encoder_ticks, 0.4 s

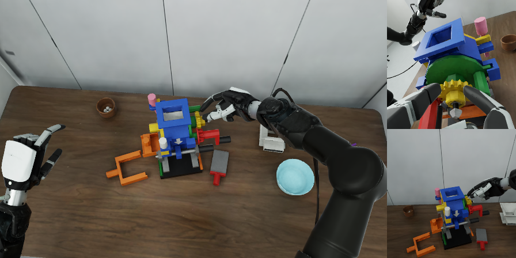R joints -100 -42 118 19 100 9 11, 535 -49 226, -40 84 -38, 89 24 -39, 29, tips -4 132 180, -6 178 177, -16 123 108, -30 128 112, -51 130 118. L joints 4 41 12 -26 34 -3 4, 406 320 247, 66 -46 -59, 54 -27 80, 68, tips 53 117 170, 49 205 164, 39 129 100, 54 131 101, 76 130 103. Camera 102 -56 1005, 44 4 -90, 8 -100 0
916,1570,3389,2259,3190,2151,2170,29,-4,132,180,-6,178,177,-16,123,108,-30,128,112,-51,130,118,2094,2519,2182,1748,2438,2014,2090,68,53,117,170,49,205,164,39,129,100,54,131,101,76,130,103

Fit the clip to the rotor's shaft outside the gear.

916,1536,3403,2244,3126,2090,2160,51,-7,125,182,-7,186,178,-16,123,108,-30,128,112,-51,130,118,2094,2519,2182,1748,2438,2014,2090,74,53,118,170,49,204,164,39,129,100,54,131,101,76,130,103
